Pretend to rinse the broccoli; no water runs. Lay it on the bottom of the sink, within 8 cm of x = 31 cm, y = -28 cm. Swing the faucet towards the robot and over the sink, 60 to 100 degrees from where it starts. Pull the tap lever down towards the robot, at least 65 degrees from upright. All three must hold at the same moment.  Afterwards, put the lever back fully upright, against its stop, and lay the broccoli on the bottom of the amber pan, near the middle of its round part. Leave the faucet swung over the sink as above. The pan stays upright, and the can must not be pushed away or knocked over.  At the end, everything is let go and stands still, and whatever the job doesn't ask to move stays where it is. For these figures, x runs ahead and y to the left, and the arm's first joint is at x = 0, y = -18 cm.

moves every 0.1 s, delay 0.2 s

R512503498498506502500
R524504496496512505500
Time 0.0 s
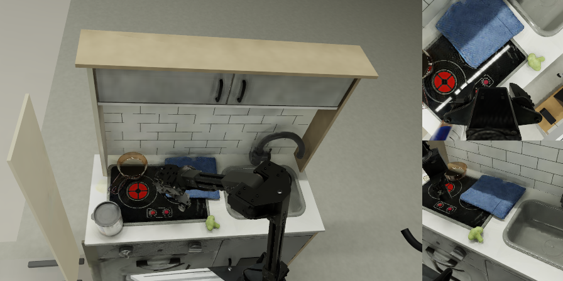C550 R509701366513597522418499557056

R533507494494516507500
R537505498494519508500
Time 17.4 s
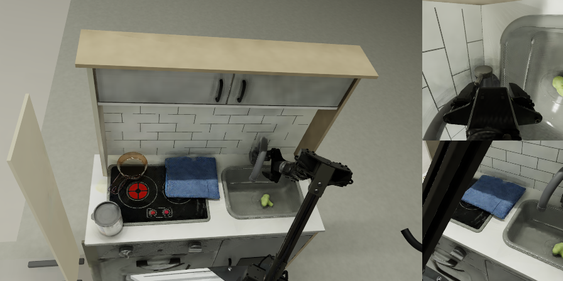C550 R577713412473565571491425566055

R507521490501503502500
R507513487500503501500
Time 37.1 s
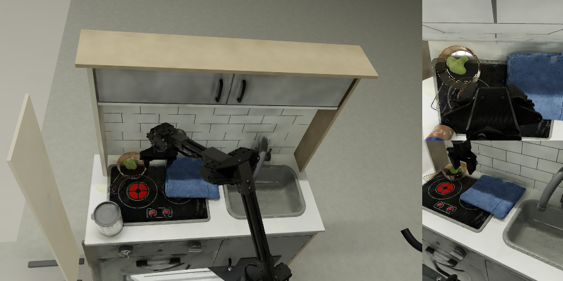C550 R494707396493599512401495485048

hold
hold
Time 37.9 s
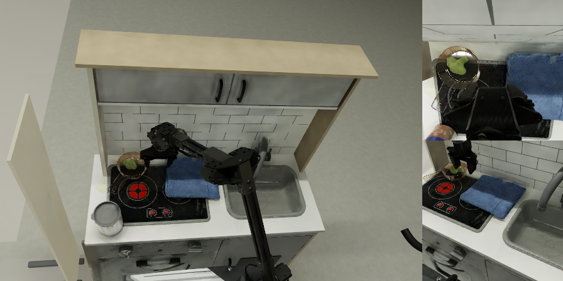C550 R494707396493599512401494485048

hold
hold
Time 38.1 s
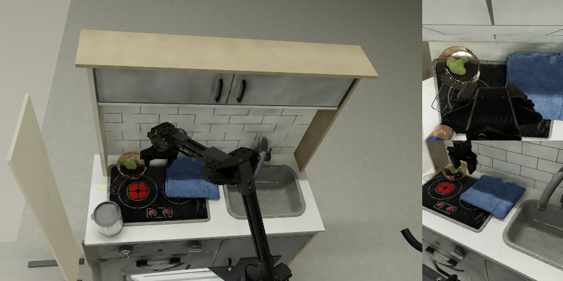C550 R494707396493599512401494485048

hold
hold
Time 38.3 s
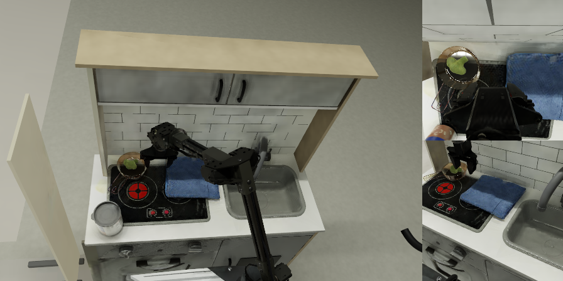C550 R494707396493599512401494485048

done
